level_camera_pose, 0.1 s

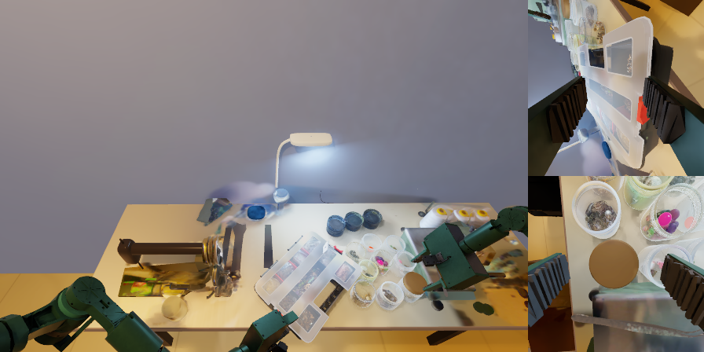R 481 758 333, -26 97 0, 1 0 100, 80. L 62 782 204, 66 55 51, -40 83 -39, 50. Base. Camera 902, 0 71 71, 100 1 0
R620690333474597500501500600080 L515695301566555551460583461050 B500500500

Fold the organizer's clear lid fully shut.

L514693300566556551460583461050
